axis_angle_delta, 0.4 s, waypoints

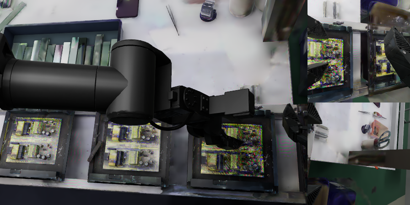R 366 -220 210, 80 12 -59, 15 -99 0, 108. L 313 -64 137, -2 -55 -83, -100 2 1, 50. Camera 145 -3 860, 31 18 -93, 5 -98 -17

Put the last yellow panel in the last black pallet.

left position: 0.3 -0.1 4.9; rotation: 0.06 -0.96 0.28 0.5; gripper: 6.5
